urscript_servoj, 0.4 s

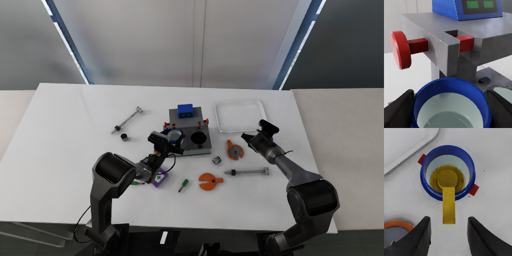R joints 20 96 -57 -33 42 72, 371 -274 107, 42 -28 -87, -55 -84 0, 36. L joints -31 114 -35 -7 -65 -6, 411 99 116, 91 -38 -16, -38 -92 1, 70. Camera -107 9 960, 55 1 -84, 4 -100 1
servoj([0.3443, 1.6677, -1.0017, -0.5797, 0.7300, 1.2627]) # right
rq_move(162) # right
servoj([-0.5377, 1.9819, -0.6064, -0.1199, -1.1272, -0.1082]) # left
rq_move(77) # left

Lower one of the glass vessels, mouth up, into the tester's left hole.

rq_move(163) # right
servoj([-0.5357, 1.9965, -0.6114, -0.1158, -1.1093, -0.1131]) # left
rq_move(108) # left
